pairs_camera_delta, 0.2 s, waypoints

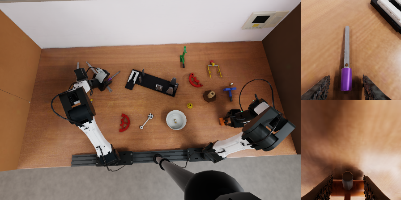R 458 128 942, -29 32 90, 7 95 -31, 36. L -275 -134 1028, 54 -32 78, 70 68 -22, 39. Camera 949, 0 -31 -95

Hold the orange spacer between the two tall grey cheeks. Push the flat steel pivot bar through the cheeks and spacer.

R: rotation rx=+0.1 ry=+0.0 rz=+0.0 grip=+1 | L: position x=-1 y=+0 z=+1 rotation rx=+0.0 ry=+0.1 rz=+0.0 grip=-1
